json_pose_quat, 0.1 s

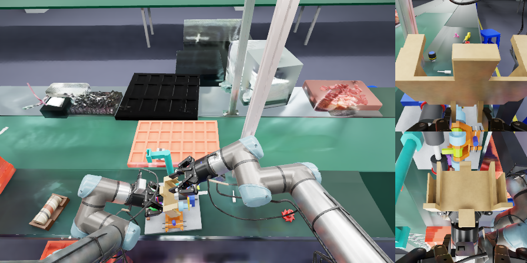R 303 118 313, -12 82 -56, -99 -14 0, 50. L 299 147 164, 12 -80 -59, -99 -14 -1, 44. Camera -59 10 974, 68 4 -73, 5 -100 0
{"right": {"position": [0.303, 0.118, 0.313], "rotation": [0.306, -0.667, 0.579, 0.355], "gripper": 0.050}, "left": {"position": [0.299, 0.147, 0.164], "rotation": [0.293, 0.673, -0.586, 0.343], "gripper": 0.044}}

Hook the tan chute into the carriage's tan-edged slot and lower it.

{"left": {"position": [0.298, 0.145, 0.163], "rotation": [0.294, 0.675, -0.583, 0.344], "gripper": 0.004}}
